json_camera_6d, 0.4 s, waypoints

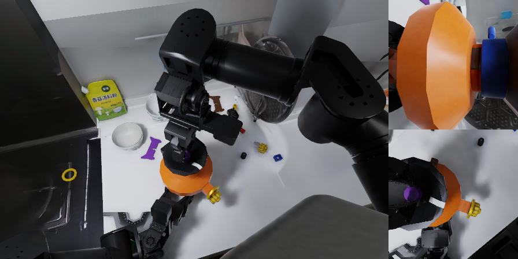R -26 71 617, 0 56 83, -44 74 -50, 27. L -24 166 762, 37 -64 68, 93 31 -21, 46. Camera 766, 0 -56 -83
{"right": {"position": [-0.026, 0.071, 0.617], "rotation": [0.899, 0.365, -0.244, -0.439, 0.744, -0.504], "gripper": 0.027}, "left": {"position": [-0.024, 0.166, 0.762], "rotation": [0.074, -0.706, -0.704, 0.926, 0.311, -0.215], "gripper": 0.046}}

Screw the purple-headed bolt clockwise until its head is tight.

{"right": {"position": [-0.027, 0.072, 0.618], "rotation": [0.880, 0.391, -0.270, -0.475, 0.725, -0.498], "gripper": 0.000}, "left": {"position": [-0.024, 0.166, 0.762], "rotation": [0.074, -0.706, -0.704, 0.926, 0.310, -0.214], "gripper": 0.000}}
